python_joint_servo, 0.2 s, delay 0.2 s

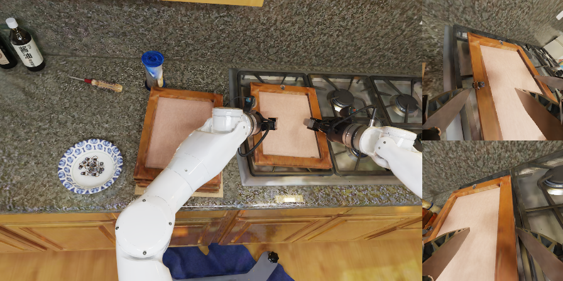R joints 23 -35 -40 -77 135 24 -7, 665 -304 88, 71 24 -66, 0 -94 -35, 85. L joints 0 -75 5 -56 -128 35 15, 680 -114 86, 50 -57 -65, -39 -82 42, 85. Camera 151 199 878, 50 -14 -86, -10 -99 11
right.servo_j([0.401, -0.603, -0.702, -1.336, 2.354, 0.422, -0.131])
right.gripper.move(0.085)
left.servo_j([-0.007, -1.309, 0.080, -0.981, -2.226, 0.614, 0.269])
left.gripper.move(0.085)

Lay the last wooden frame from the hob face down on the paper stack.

right.servo_j([0.433, -0.604, -0.682, -1.348, 2.386, 0.441, -0.153])
left.servo_j([-0.007, -1.312, 0.016, -0.999, -2.217, 0.639, 0.292])
